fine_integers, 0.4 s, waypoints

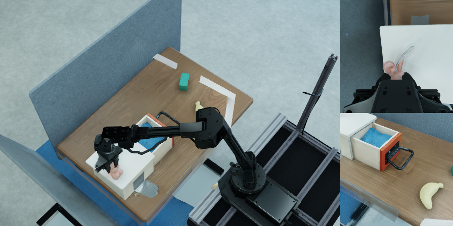R 310 259 130, -1 10 -99, 2 -99 -10, 20. Camera -193 555 1238, 37 -41 -83, -74 -67 0
30989,25915,13002,-30408,-282,185,1981

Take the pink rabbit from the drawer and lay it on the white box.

30882,26064,12851,-30440,-311,94,5594
